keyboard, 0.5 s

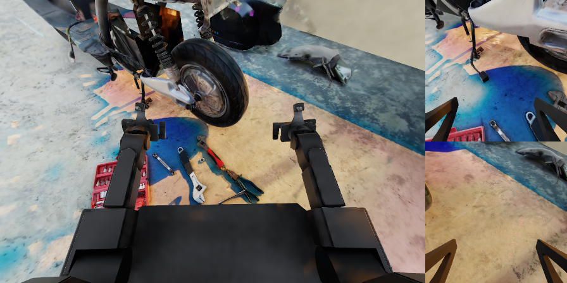R 302 525 383, 9 56 82, 99 -17 0, 99. L -256 518 384, -11 53 84, 99 16 3, 99. Base. Camera 785, 0 87 50, 100 0 0

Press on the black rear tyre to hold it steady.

R> x1 B 23 7 -1.4
